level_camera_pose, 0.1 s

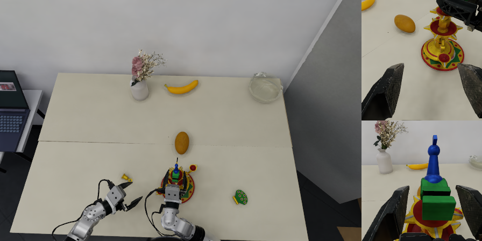R -32 940 260, 12 2 99, 99 -2 -12, 53. L -186 951 197, 71 42 56, 62 0 -79, 61. Camera 1107, -1 89 46, 100 2 0
R492735315512502599599498488053 L453738299571542556562500421061

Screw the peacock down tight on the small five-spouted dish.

R492733316512500599599500488054 L453738299571542556562500422062
